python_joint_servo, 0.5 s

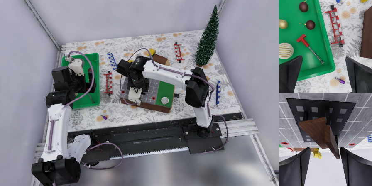R joints 55 116 105 -73 14 -111, 302 6 138, 26 -5 -96, 24 97 1, 60. L joints 2 52 50 -37 13 8, 272 286 199, 77 -20 -61, -23 -97 3, 85. Camera -167 44 881, 46 -3 -89, -11 -99 -2
right.servo_j([0.963, 2.030, 1.838, -1.273, 0.244, -1.942])
right.gripper.move(0.060)
left.servo_j([0.033, 0.911, 0.877, -0.651, 0.230, 0.145])
left.gripper.move(0.085)

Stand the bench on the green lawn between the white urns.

right.servo_j([0.959, 2.041, 1.833, -1.266, 0.234, -1.946])
right.gripper.move(0.059)
